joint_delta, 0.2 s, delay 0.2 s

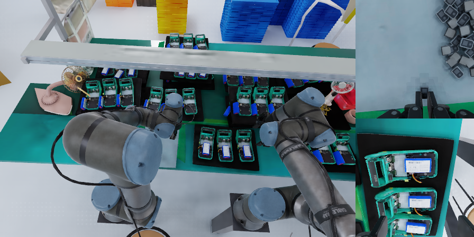R joints -80 -60 -132 -75 106 100, 292 -315 211, 0 26 -97, -100 -2 0, 87. L joints -105 -97 -130 -43 88 -97, 367 66 34, -1 0 -100, 99 -14 -1, 10. Camera -159 47 1005, 55 1 -83, 5 -100 3

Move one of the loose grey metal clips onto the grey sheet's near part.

R500500500500500500501 L462601379522499462490
